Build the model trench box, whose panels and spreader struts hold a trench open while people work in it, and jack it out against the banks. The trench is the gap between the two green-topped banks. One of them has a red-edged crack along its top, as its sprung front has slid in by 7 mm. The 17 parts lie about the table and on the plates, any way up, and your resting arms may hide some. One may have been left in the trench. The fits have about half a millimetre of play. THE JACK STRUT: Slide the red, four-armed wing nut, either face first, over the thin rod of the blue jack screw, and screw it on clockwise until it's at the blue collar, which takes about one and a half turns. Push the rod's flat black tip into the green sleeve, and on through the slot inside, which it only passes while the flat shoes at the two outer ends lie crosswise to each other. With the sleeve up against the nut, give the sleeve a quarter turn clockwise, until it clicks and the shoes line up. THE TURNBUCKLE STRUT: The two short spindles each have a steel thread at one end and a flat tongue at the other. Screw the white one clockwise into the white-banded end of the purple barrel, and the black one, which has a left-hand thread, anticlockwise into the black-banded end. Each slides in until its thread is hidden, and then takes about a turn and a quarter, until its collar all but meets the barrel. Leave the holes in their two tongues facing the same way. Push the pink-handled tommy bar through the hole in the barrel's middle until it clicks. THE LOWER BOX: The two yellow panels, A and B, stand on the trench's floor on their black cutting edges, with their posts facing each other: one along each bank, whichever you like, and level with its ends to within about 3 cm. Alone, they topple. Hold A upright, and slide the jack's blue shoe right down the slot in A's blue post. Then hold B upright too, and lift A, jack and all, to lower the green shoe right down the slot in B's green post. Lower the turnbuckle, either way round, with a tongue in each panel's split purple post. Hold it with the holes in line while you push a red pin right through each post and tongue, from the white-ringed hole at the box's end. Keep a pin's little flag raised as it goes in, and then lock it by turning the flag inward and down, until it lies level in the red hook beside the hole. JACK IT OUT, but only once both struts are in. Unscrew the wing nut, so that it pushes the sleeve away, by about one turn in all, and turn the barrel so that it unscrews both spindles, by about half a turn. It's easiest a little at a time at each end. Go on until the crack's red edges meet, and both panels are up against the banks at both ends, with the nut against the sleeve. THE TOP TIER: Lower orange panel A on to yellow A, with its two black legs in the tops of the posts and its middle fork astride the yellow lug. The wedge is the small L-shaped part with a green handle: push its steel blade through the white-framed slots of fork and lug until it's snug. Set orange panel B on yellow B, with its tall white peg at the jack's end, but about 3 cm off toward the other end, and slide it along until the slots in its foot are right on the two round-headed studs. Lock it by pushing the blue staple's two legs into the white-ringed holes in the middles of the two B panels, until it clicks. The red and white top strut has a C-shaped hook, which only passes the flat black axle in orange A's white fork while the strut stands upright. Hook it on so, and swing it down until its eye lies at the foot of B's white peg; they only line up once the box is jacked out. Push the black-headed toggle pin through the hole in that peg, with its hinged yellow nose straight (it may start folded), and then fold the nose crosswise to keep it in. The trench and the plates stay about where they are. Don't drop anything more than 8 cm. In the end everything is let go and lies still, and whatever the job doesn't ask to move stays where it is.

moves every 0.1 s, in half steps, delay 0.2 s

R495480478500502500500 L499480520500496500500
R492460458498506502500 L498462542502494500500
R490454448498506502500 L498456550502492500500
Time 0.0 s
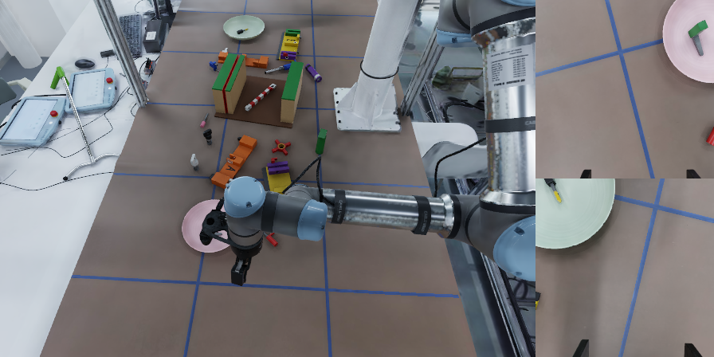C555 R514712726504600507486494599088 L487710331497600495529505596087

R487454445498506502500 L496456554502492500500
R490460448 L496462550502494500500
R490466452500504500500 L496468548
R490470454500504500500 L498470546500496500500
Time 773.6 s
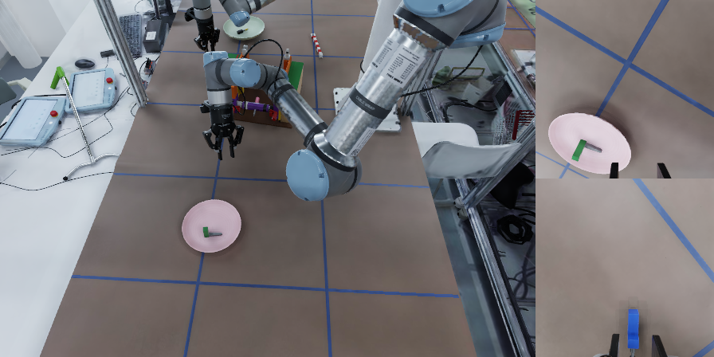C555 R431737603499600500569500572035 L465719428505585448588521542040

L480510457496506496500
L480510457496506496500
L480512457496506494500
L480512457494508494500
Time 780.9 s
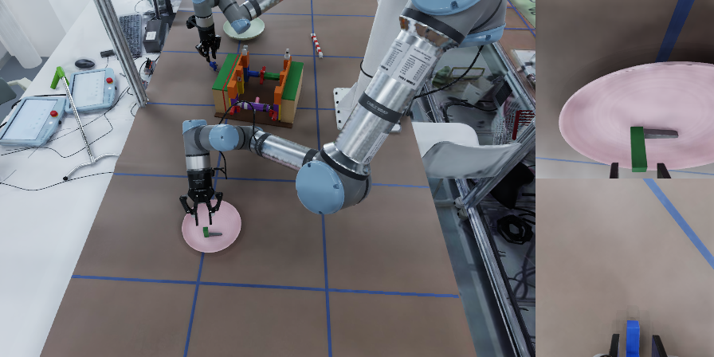C555 R431746604499600500569500572035 L448743378505571429599505512040

R500514494 L506514490
R500514496 L506514490
R500512496500498498500 L506512492
R502512496 L506512492
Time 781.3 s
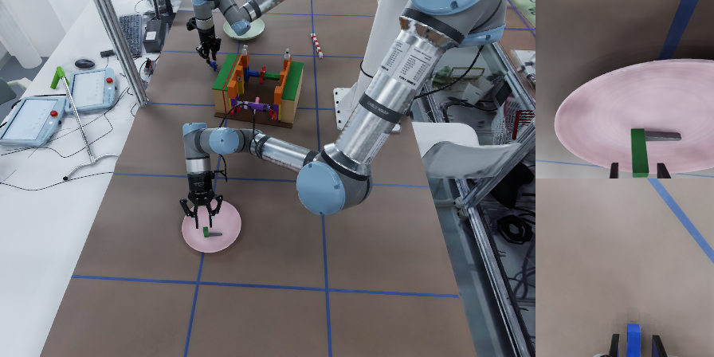C555 R431748604499600500569500572035 L448745377505571429599505512040

R502512496 L506512492
R502510494 L506512492
R502510494 L506512494
R500510494 L506512494
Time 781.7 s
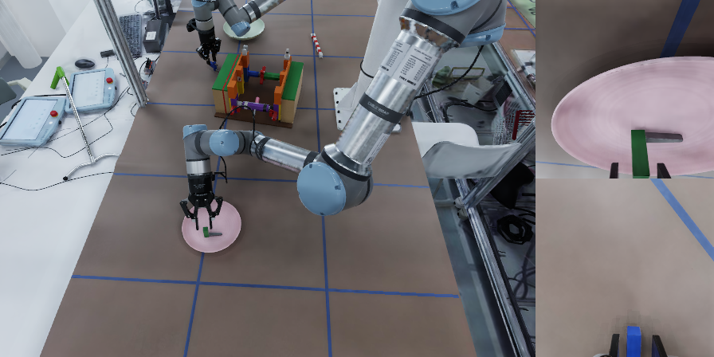C555 R431750604500600500569500572035 L448746376505571429599505512040

R500510494 L506510494
R500508496 L506510496
R502506496 L506508494
R502506496 L506510494
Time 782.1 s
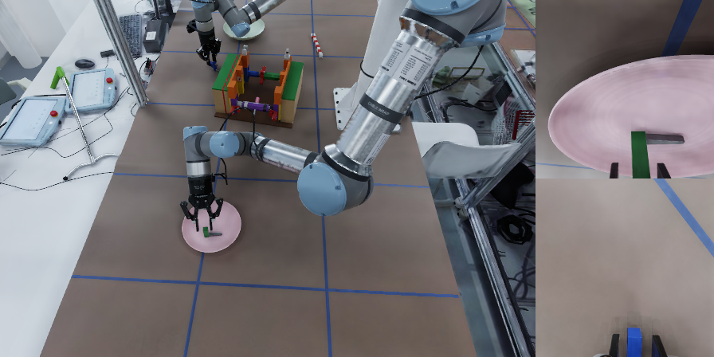C555 R431751604500600500569500573035 L448747375505571429599505512040

R502508496 L506510494
R502508496 L504510494
R500508496 L504508496
R500506496 L504508496
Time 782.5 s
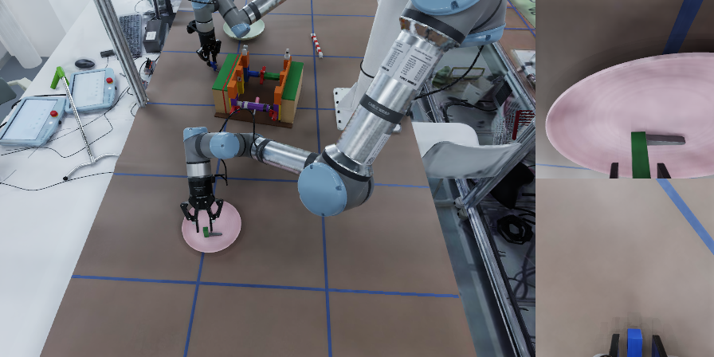C555 R431752604500600500569500573035 L449747374505571429599505512040

R500506494 L506508496
R500506494 L506508496
R500504494 L506508498
R502502496500498500466 L504506498500500500460
